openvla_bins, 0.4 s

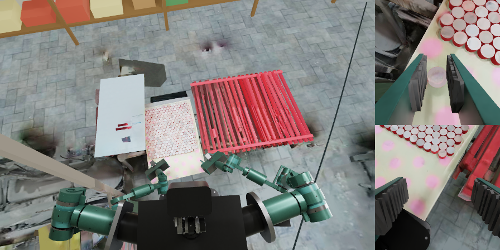R 123 222 1477, -33 -6 94, 76 -61 23, 66. L -234 277 1550, -31 -8 95, 80 -57 21, 20. Camera 1576, -2 -41 -91

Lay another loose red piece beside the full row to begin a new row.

128 128 128 128 128 128 215 110 112 149 130 125 121 56
